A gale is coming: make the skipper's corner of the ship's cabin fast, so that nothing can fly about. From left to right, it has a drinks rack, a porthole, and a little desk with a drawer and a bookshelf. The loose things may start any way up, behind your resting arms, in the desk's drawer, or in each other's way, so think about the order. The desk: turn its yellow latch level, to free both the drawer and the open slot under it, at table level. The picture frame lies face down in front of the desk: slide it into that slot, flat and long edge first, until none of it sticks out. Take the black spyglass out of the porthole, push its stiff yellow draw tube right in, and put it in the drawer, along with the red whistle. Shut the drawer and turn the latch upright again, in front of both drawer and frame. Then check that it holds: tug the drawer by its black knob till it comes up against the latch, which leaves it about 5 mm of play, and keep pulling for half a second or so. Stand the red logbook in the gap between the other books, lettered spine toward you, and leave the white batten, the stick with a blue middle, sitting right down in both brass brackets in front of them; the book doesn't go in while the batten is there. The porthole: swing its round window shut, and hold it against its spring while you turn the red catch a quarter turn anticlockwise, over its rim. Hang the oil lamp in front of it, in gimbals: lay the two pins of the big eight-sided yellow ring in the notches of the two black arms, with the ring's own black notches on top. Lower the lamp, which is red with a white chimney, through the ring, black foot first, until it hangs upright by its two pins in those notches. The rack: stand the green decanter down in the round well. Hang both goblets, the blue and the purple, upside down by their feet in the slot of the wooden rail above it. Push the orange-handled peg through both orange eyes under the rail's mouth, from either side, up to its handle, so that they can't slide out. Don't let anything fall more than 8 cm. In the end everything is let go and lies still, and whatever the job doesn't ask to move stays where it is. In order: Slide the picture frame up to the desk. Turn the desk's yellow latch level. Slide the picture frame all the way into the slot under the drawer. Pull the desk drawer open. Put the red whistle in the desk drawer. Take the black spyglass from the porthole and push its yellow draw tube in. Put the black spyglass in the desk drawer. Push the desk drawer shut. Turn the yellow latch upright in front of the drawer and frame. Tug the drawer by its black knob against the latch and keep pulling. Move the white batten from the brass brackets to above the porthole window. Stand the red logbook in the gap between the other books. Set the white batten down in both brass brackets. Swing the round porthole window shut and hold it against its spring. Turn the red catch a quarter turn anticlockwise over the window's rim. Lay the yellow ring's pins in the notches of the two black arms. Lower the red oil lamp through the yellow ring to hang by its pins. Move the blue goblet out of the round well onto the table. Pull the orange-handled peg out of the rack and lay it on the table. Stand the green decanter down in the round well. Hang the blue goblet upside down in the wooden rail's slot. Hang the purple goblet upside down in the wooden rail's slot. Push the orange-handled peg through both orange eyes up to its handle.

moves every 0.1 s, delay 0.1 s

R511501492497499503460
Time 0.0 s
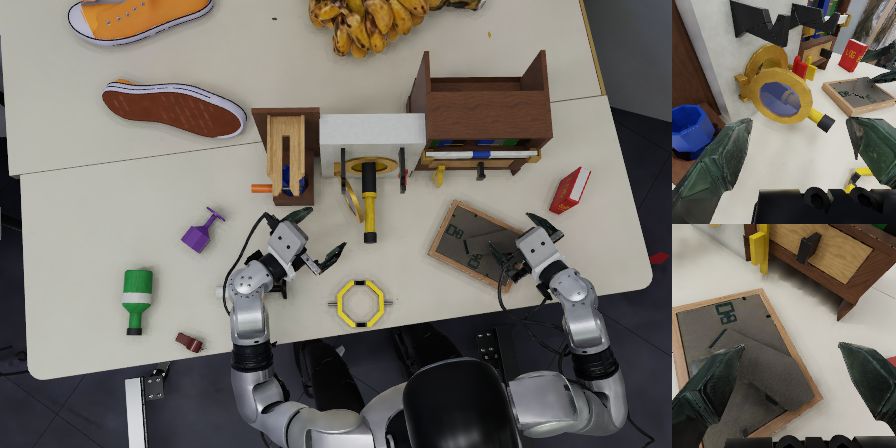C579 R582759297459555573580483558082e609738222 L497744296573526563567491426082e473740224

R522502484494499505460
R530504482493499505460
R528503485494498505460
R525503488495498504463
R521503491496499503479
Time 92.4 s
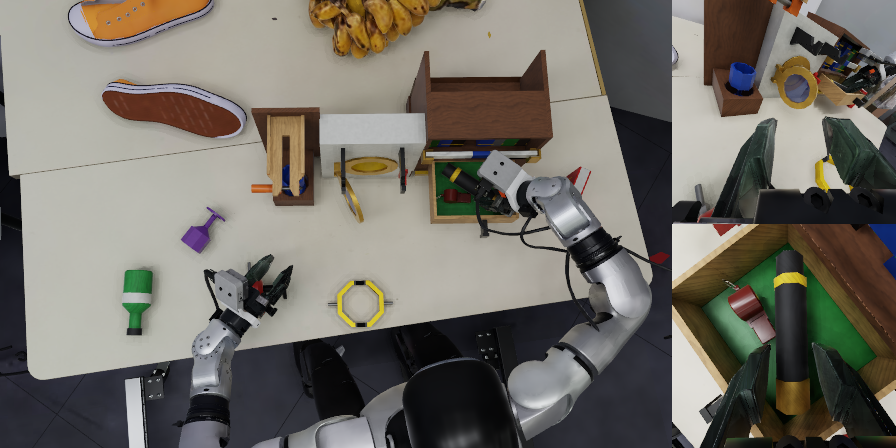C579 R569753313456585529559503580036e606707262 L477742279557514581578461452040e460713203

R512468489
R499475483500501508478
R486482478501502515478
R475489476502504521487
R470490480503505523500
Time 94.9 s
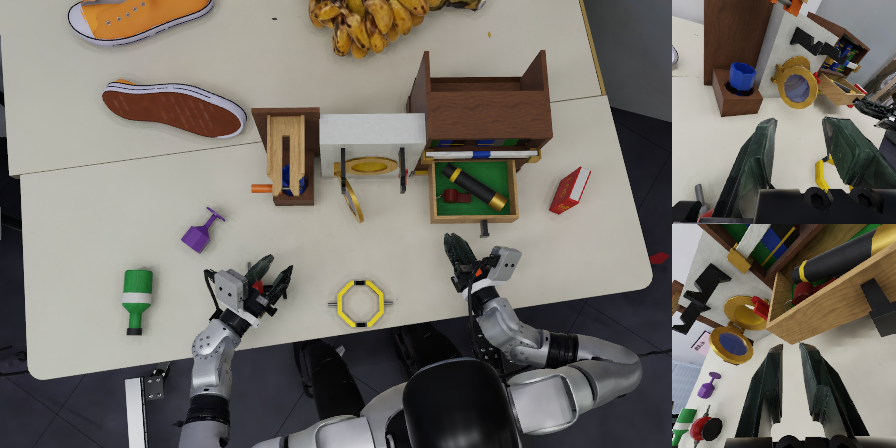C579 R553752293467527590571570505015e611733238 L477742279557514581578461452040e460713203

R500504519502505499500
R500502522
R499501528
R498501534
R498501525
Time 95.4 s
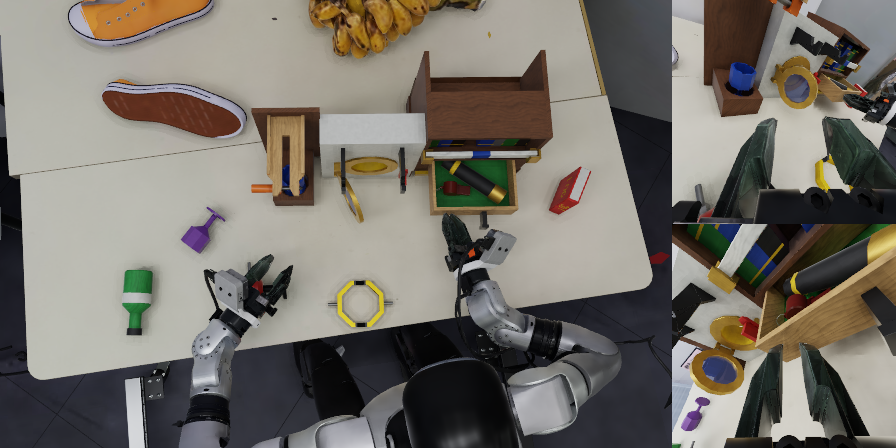C579 R553753304474525593572570501015e606737243 L477742279557514581578461452040e460713203

R498501525
R498501525
R498501527
R499500522
R499500518
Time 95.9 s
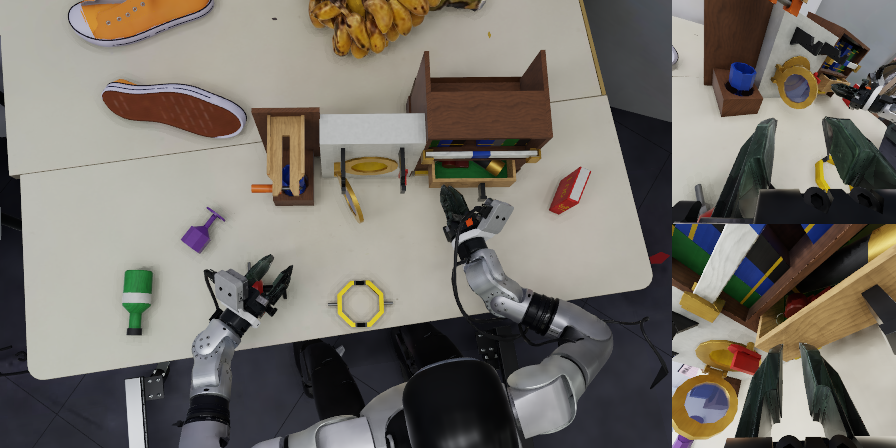C579 R553753317474526593571570501014e603736250 L477742279557514581578461452040e460713203

R499500515
R499499512
R498499510
R498498506e496505500
R498498506e496505499
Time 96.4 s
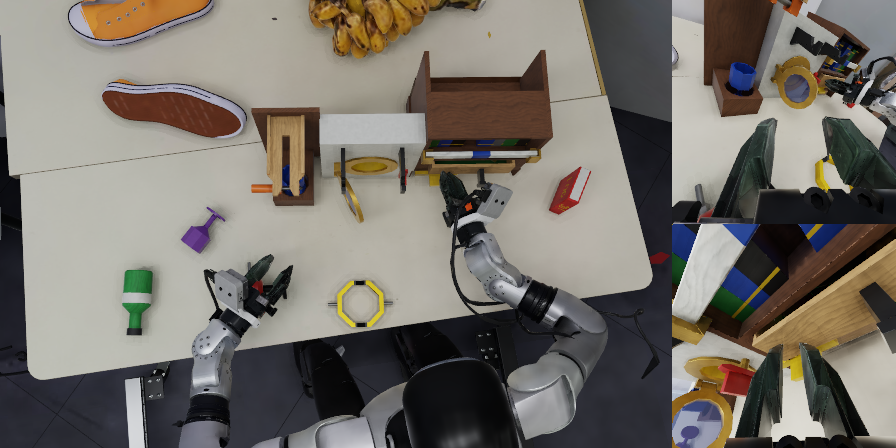C579 R553754323474527593571570500014e601735253 L477742279557514581578461452040e460713203

R499497506
R499496508
R499495508
R498496506
R498496503
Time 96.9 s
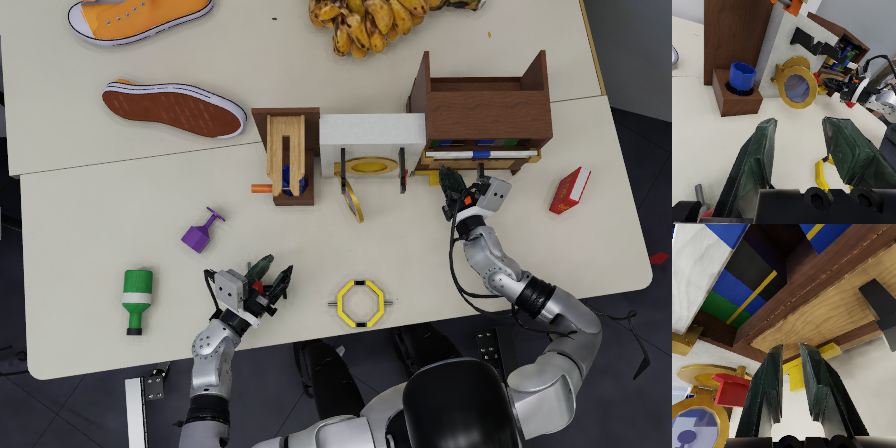C579 R553754325474528592572570500014e600737253 L477742279557514581578461452040e460713203

R498496501
R498495501
R498495501
R498496501
R498495501
R498495501
R499498487
R500500476500500500500
R498498470
R494496479
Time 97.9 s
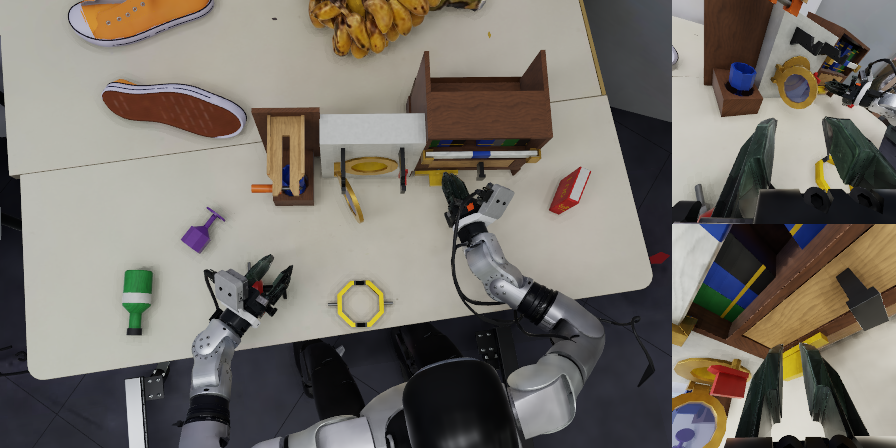C579 R554756321475529592572570497014e601737251 L477742279557514581578461452040e460713203

R494495482500502506520
R495495483498507510520
R495495486498506510511
R495494490498507510500
R496497491497509512500
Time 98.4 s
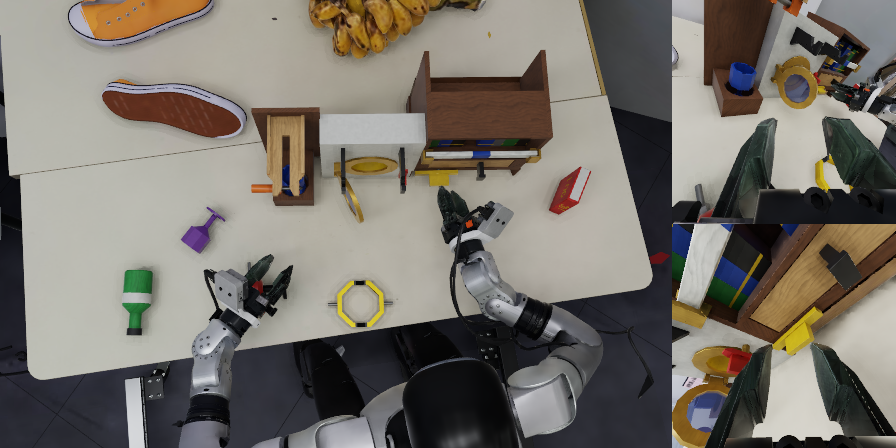C579 R553755315480530593564576490033e600740247 L477742279557514581578461452040e460713203

R495498491496511515500
R497498492496512516500
R497498494496512516500
R497499495496512516500
R498500496497512516500
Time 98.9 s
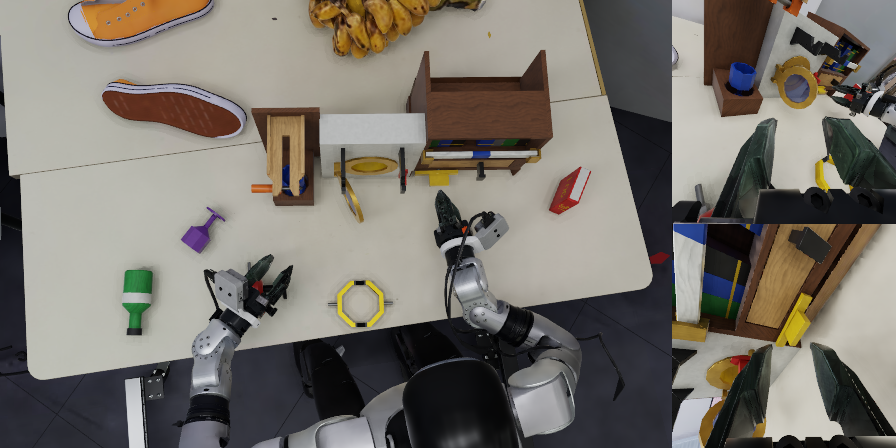C579 R552756312489535593542587473033e594746245 L477742279557514581578461452040e460713203

R499501497496512515500
R498501497496511516500
R497500497496510516500
R496499498497510517500
R496499499496509517500e481507493
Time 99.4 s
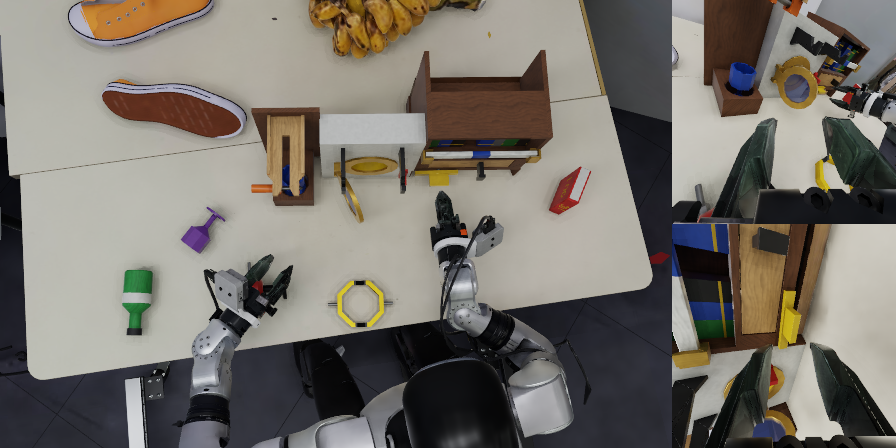C579 R551757312497540591513591460033e586750243 L477742279557514581578461452040e460713203

R496499499498505511500
R498498499500501505500
R498499498
R495498497
R494498497
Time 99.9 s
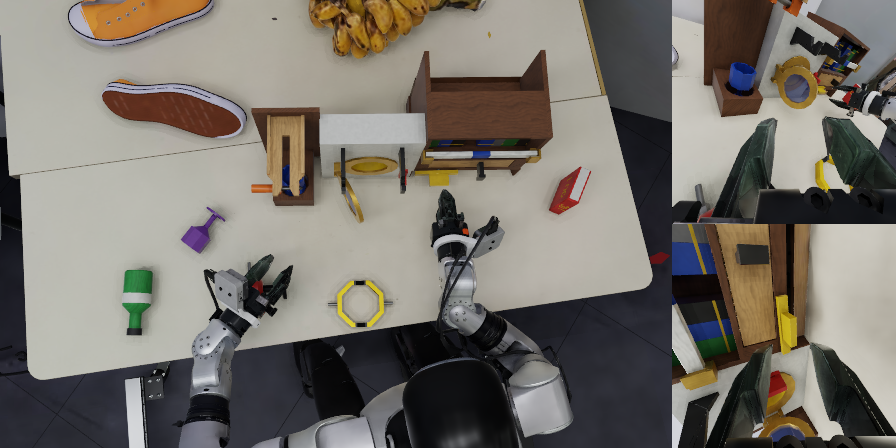C579 R552757312500543590497590457033e582751241 L477742279557514581578461452040e460713203

R494497497
R495497497
R496498498
R498499499
hold
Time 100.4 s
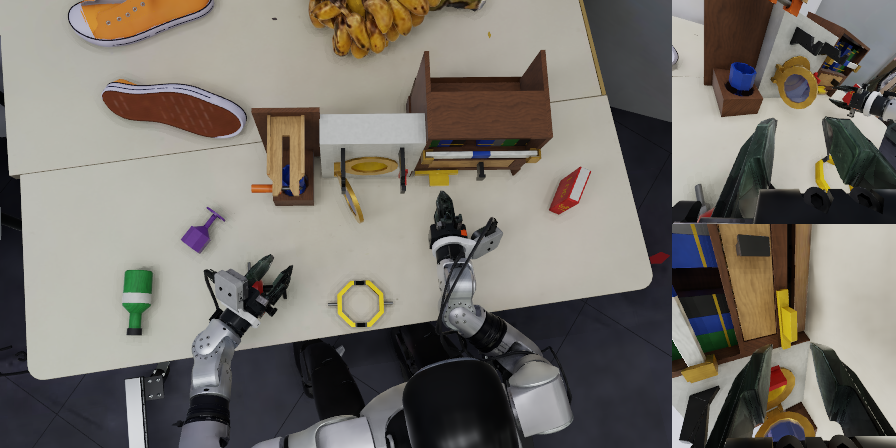C579 R551757311498543590498590457033e581751241 L477742279557514581578461452040e460713203

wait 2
R501504509
R501507516500501499500
R501509516
R502508514499501499489
R502507513499500500489
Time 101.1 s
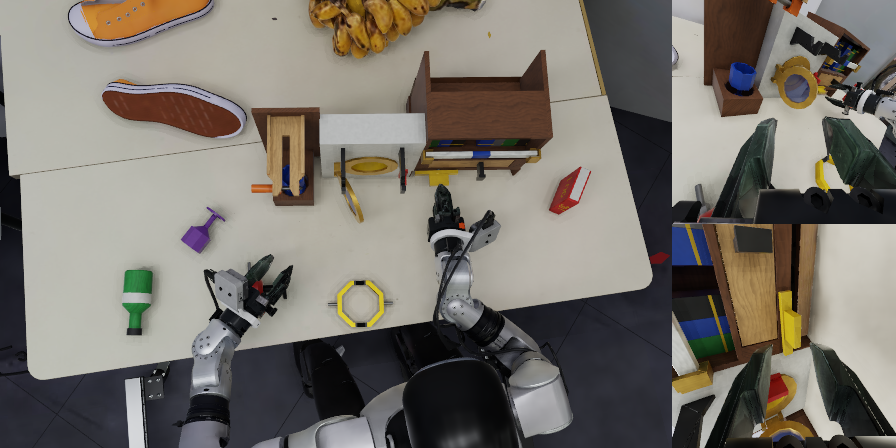C579 R551758315499542591499591458031e581751243 L477742279557514581578461452040e460713203

R501506513499500500493
R501505511
R501505510
R501504509
R500504509e492501500
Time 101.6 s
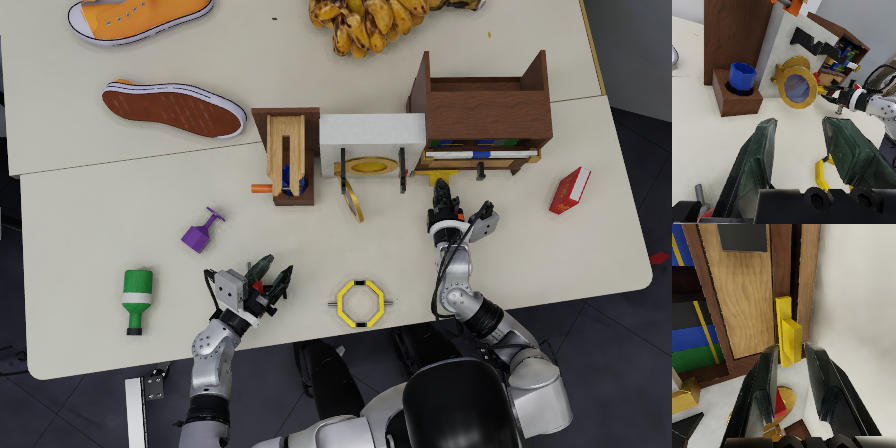C579 R551760320499542591500591458023e580750245 L477742279557514581578461452040e460713203

R500502508e492502498
R502501505500501500485
R504500503501501499485
R503499502501501500493
R503498503501501500495
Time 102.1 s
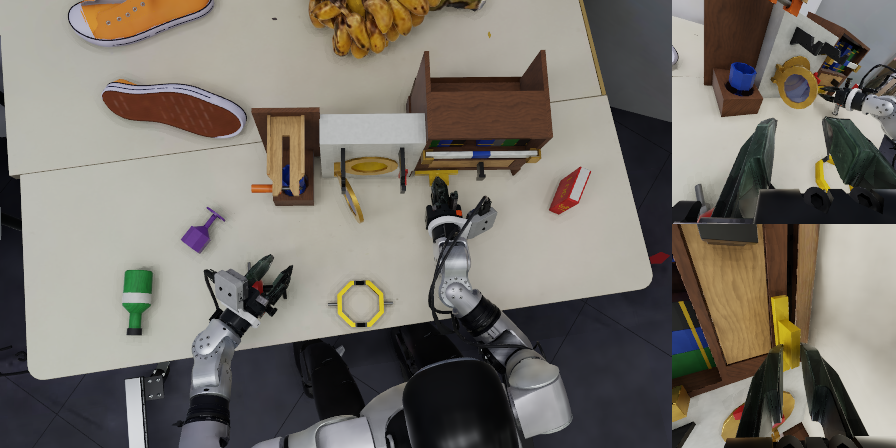C579 R550762321498543590500590457014e578751245 L477742279557514581578461452040e460713203

R502498503501501500495
R502498502501501500495
R502498502501495486490
R502498503501489473490
R501498502501484463490
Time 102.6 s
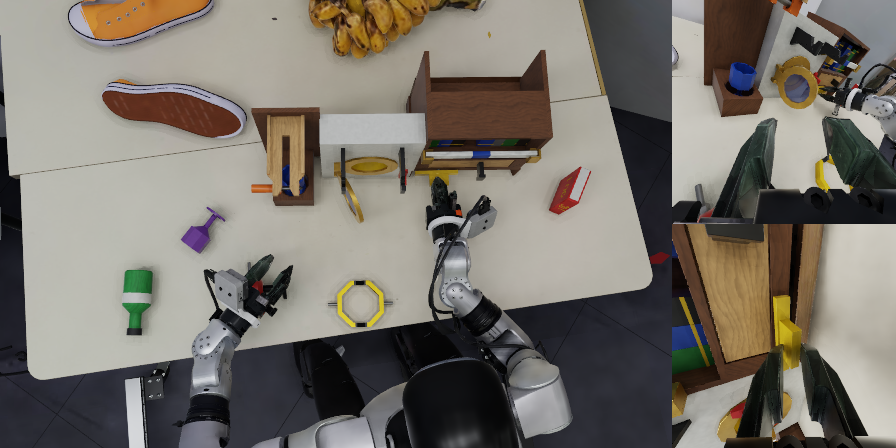C579 R550762321498543590509590457013e579750245 L477742279557514581578461452040e460713203

R501498502502483461490
R500498502502483461490
R500498502501483461490
R500497503501483461490
R500497503501483461490
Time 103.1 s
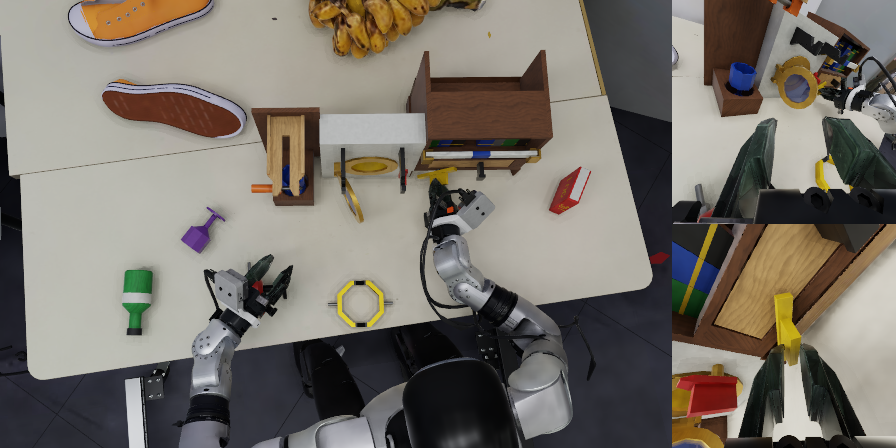C579 R550762321499543590568567469012e588745252 L477742279557514581578461452040e460713203

R500497502502483462490
R500497502502483462490
R500496502501483462490
R500496503501483462491
R499496502501489476504
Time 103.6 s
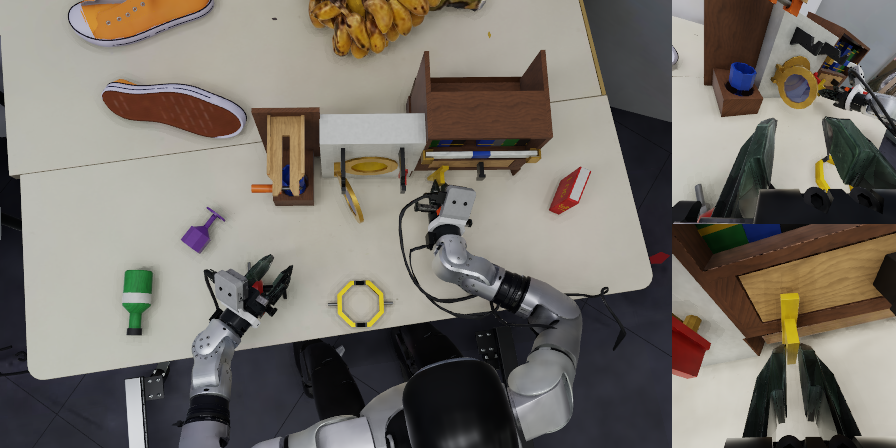C579 R551763321499542591599516494009e593737258 L477742279557514581578461452040e460713203

R499496502501495490500
R499496501501499499516
R499495500500500501516
R501495501500501501511
R502496502
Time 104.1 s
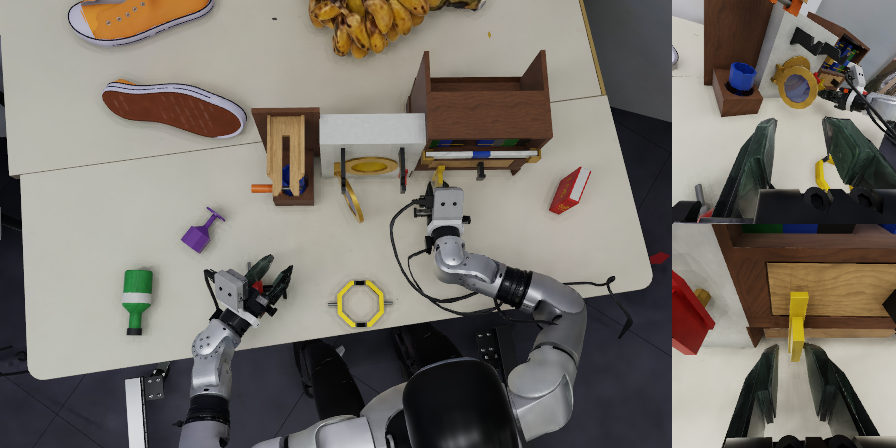C579 R550763320497542591600501503022e593734261 L477742279557514581578461452040e460713203

R503496503
R503496504
R503496504
R502496504
R502497503
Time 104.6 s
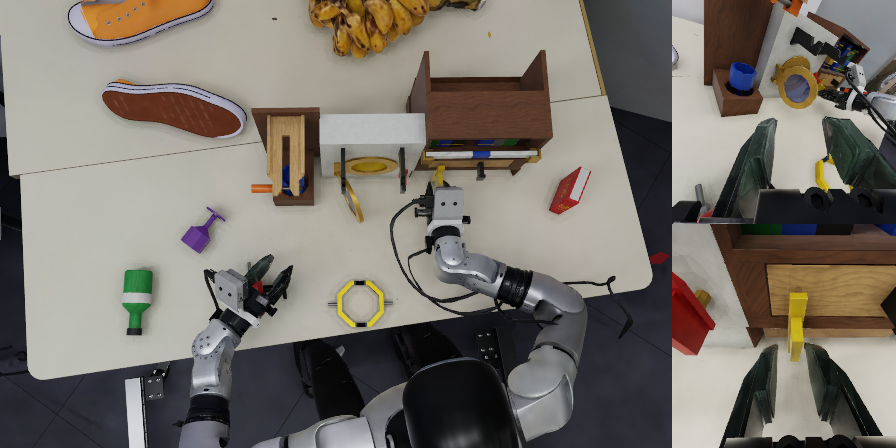C579 R550762320497542591600501502023e593734261 L477742279557514581578461452040e460713203

R502498502
hold
hold
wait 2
R500497493
R500494485
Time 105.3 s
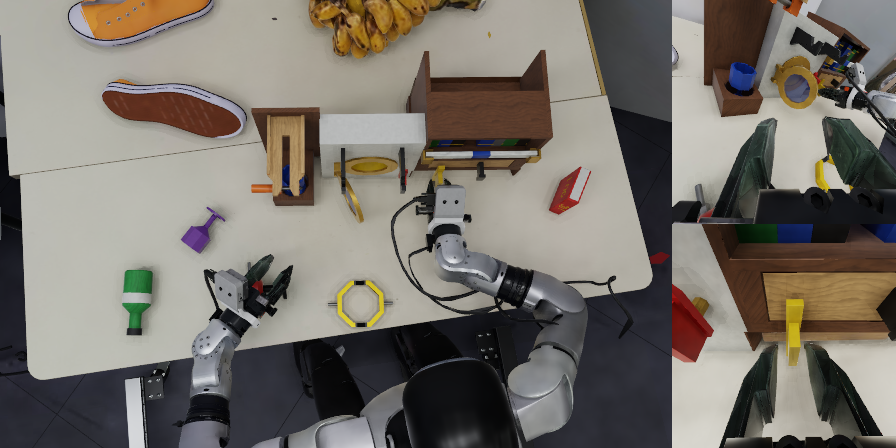C579 R551761321499542591600501501023e594734261 L477742279557514581578461452040e460713203

R498492479
R497492476
R509491482502499502511
R521489487504499503511
R527488494505500503506
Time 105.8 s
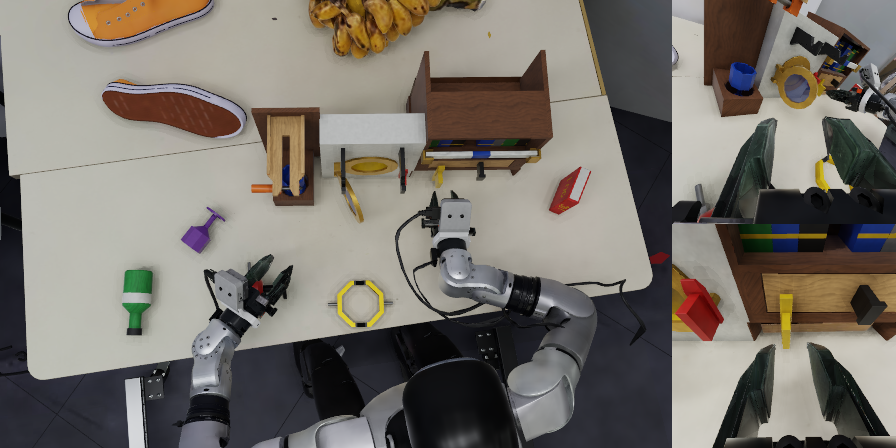C579 R554758314499541591600501500030e598733258 L477742279557514581578461452040e460713203

R521487498505499503500
R517490499504499502500
R514492499503499502500
R508495499
R506496501
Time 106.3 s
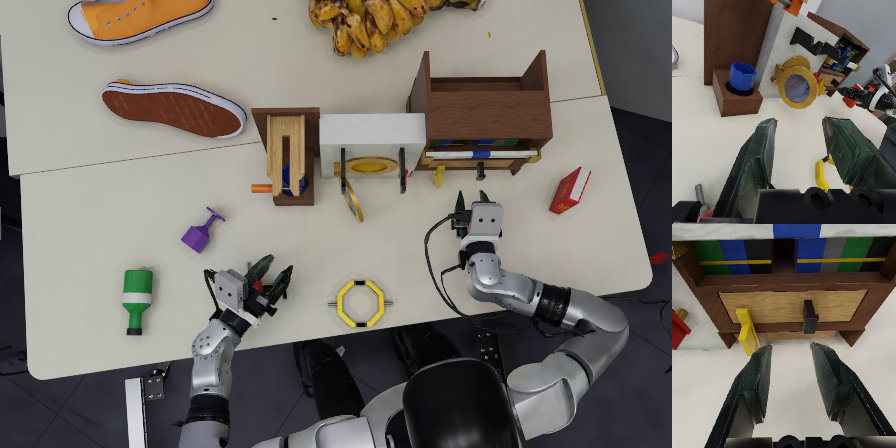C579 R564753314499535594600502500033e607728253 L477742279557514581578461452040e460713203

R506498502500499500500
R507500502
R507501502500500499500
R508501502
R509501503
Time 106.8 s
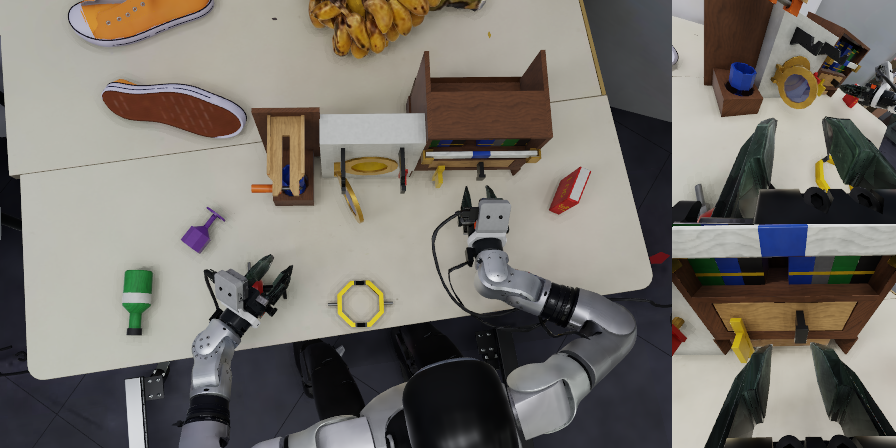C579 R566752315498534594600502501033e608726253 L477742279557514581578461452040e460713203

R507501502
R505502501
R503503499
R503503499
R503503499
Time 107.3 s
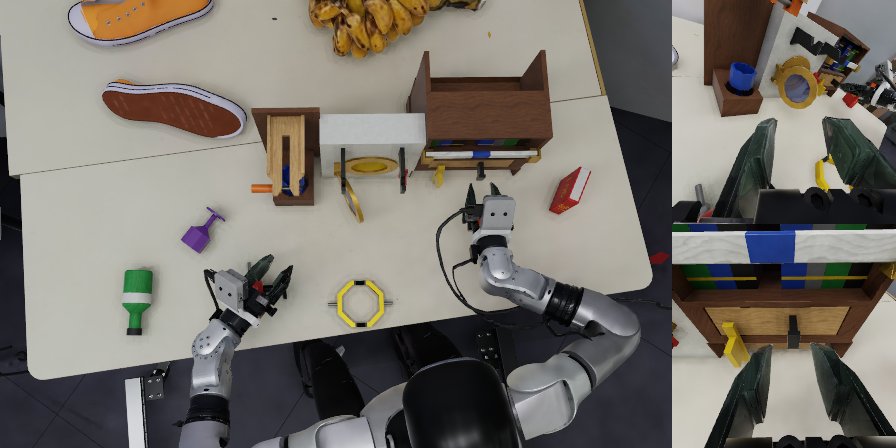C579 R568751316498533594600502501033e609725252 L477742279557514581578461452040e460713203

R502503499
R502502499
hold
hold
hold
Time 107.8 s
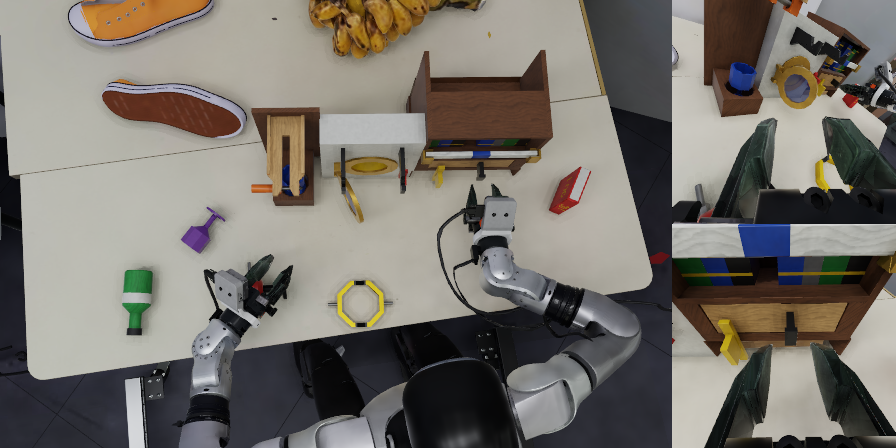C579 R568752316499534594600502501033e609725252 L477742279557514581578461452040e460713203

hold
R499503508501500499500
R499505514
R500505517
R500504512
R500504510500499499492
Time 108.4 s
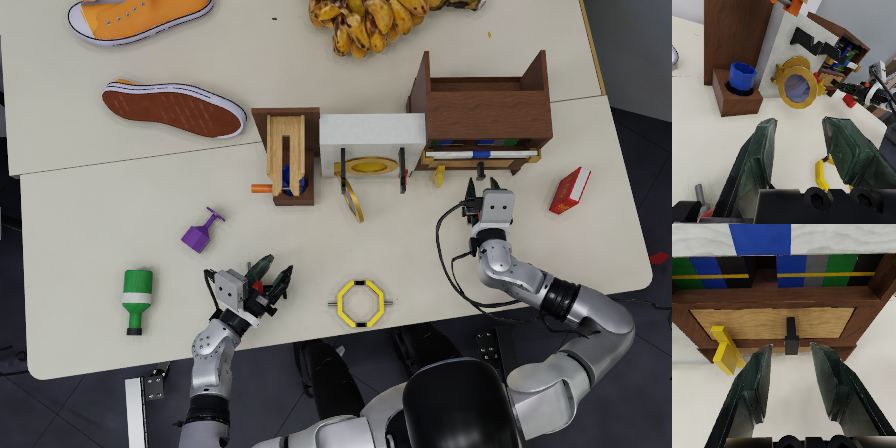C579 R568753320499534594600502500033e608726253 L477742279557514581578461452040e460713203

R499503509500499499492
R499503509501499499495
R498502508
R498501505
R498499503
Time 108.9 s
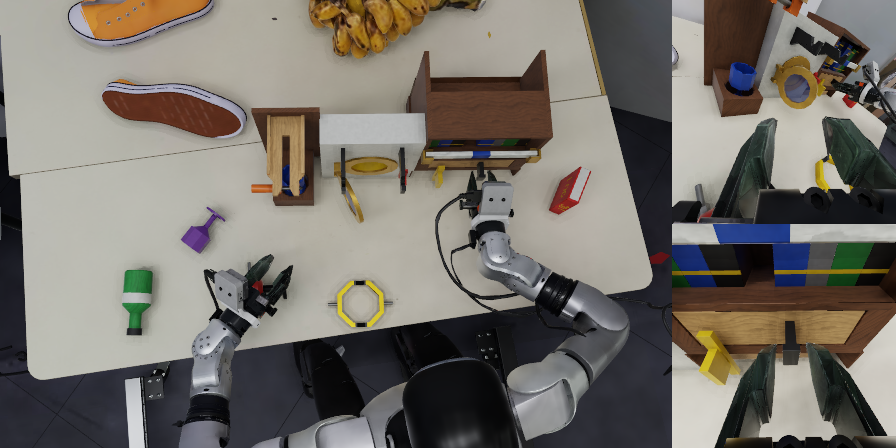C579 R569755323499534594600501500026e606727255 L477742279557514581578461452040e460713203

R498499502500499500474
R498498501500499500474
R498498501500500500487
R498498501500500500489
R498498501501500500489
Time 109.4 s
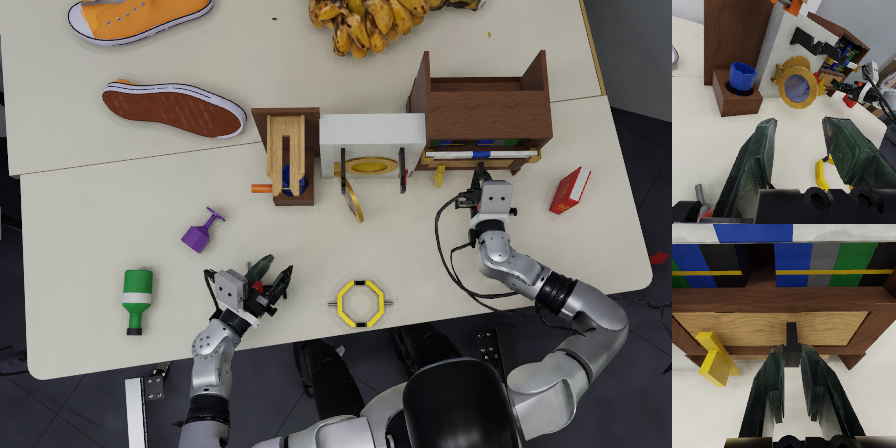C579 R568755324499534594600501501012e606727255 L477742279557514581578461452040e460713203

R498498501501499500489
R498498499
R499498497
R499498496
R499499494
R499498496
R499498498
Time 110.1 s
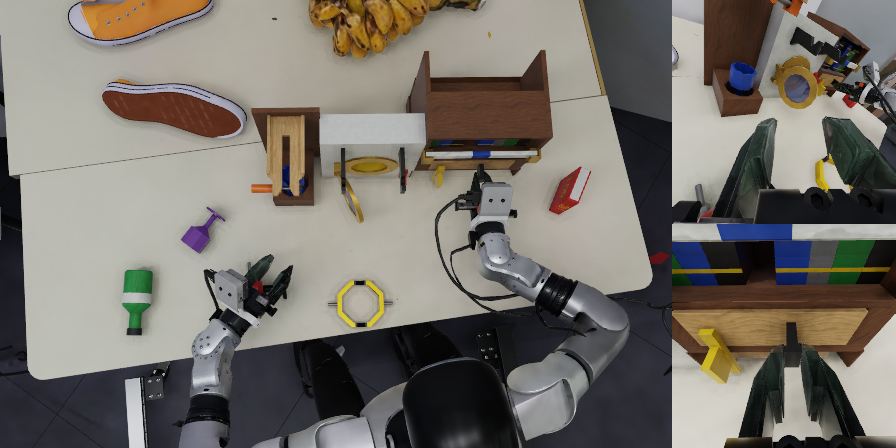C579 R569755323499534594600501501012e606727255 L477742279557514581578461452040e460713203

R498498499
R498498499
R499498499
R499498498
R498498498
R498498499
R498498499
R499498499
R499498498
R498498499
R498498499
R498498499
R498498498
R498498499
R498498502
R498498504
R499498506
R499498505
R499498503
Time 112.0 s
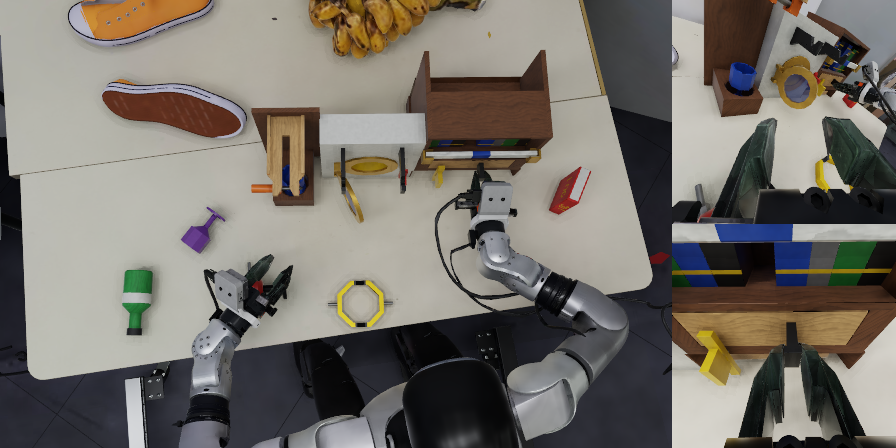C579 R569755323499534594600501501012e606727255 L477742279557514581578461452041e460713203

R499498502500500500521
R499498502500500500521
R499499501500500500515
hold
hold
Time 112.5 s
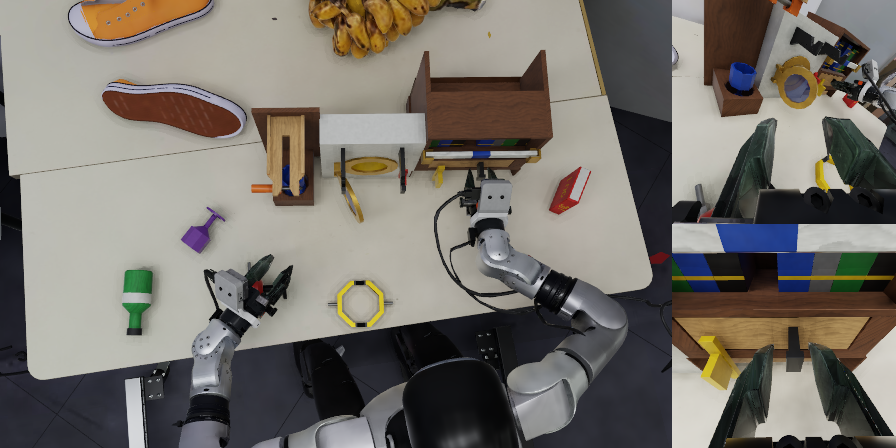C579 R568755324499533594600501501031e606727255 L477742279557514581578461452041e460713203

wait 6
R500496485
R500491471
R497490476
R495487486500496509505
R498487492497495515505
